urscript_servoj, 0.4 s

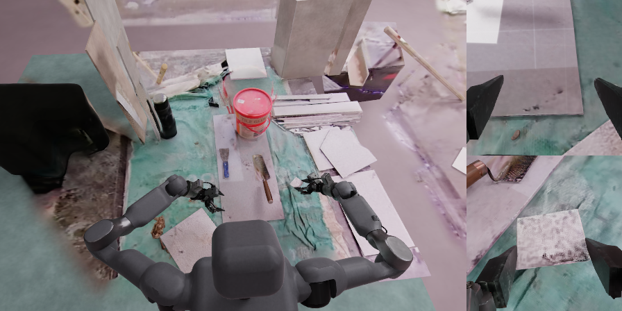R joints -32 19 -18 78 51 -17 -36, 552 -377 90, 51 47 -72, 67 -75 -2, 65. L joints -6 -38 55 -96 -41 17 48, 439 50 153, 0 -70 -71, -100 0 0, 83. Camera -102 40 1422, 55 -4 -84, -6 -100 1
servoj([-0.5542, 0.3254, -0.3111, 1.3664, 0.8818, -0.2885, -0.6365]) # right
rq_move(68) # right
servoj([-0.1079, -0.6563, 0.9594, -1.6820, -0.7165, 0.2969, 0.8402]) # left
rq_move(14) # left

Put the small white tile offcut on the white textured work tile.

servoj([-0.5284, 0.2737, -0.2826, 1.4252, 0.9060, -0.3278, -0.6460]) # right
rq_move(117) # right
rq_move(11) # left
